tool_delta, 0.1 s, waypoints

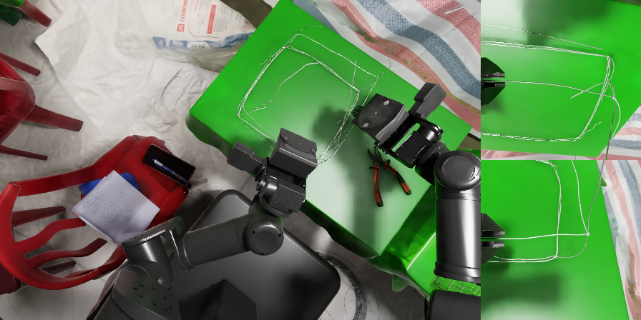R 317 789 211, -26 80 54, 75 52 -41, 3. L 120 773 126, 17 78 61, 38 -62 69, 3. Camera 872, 0 99 10, 100 0 0

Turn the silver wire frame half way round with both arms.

R486493476500504515497 L522513490497489514497
